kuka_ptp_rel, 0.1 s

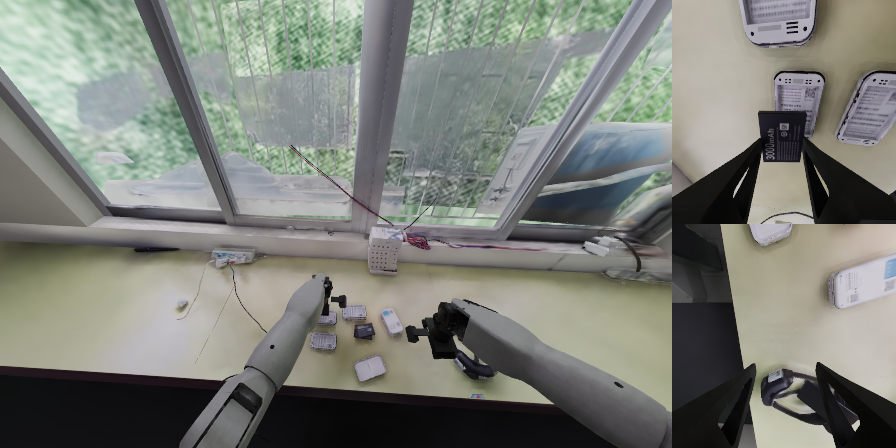R joints -20 -52 51 101 30 -38 71, 449 -262 130, 0 0 -100, 100 0 0, 71. L joints 23 12 -32 -65 -70 21 74, 619 133 58, 12 7 -99, -99 4 -12, 48. Torso joints -132. Base. Camera 156 59 905, 77 1 -64, 0 -100 0

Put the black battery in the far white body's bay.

R: GRIP(71.9)
L: PTP_REL {A1 -0.09, A2 -0.06, A3 -0.01, A4 0.23, A5 0.00, A6 0.00, A7 -0.31}
L: GRIP(39.9)
